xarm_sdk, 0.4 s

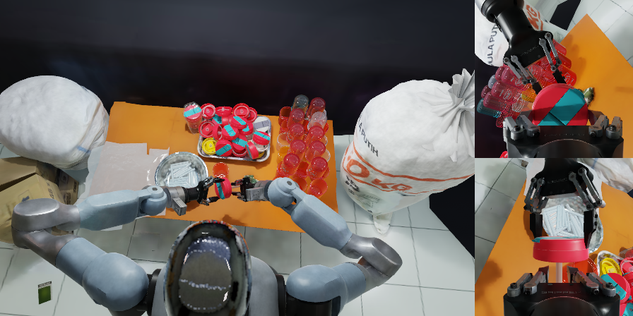R 404 -2 182, 27 61 -75, 89 14 44, 28. L 397 29 194, 36 -79 -50, -64 18 -75, 82. Camera 2 -43 1387, 41 2 -91, 5 -100 0
right.set_servo_cartesian([403.6, -2.4, 182.3, 149.7, -30.3, 115.3])
right.set_gripper_position(232)
left.set_servo_cartesian([397.3, 28.8, 194.2, -123.8, -26.0, -139.1])
left.set_gripper_position(671)

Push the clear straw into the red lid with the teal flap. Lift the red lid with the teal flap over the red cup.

right.set_servo_cartesian([406.7, -8.3, 179.7, 149.8, -29.8, 114.3])
right.set_gripper_position(245)
left.set_gripper_position(332)
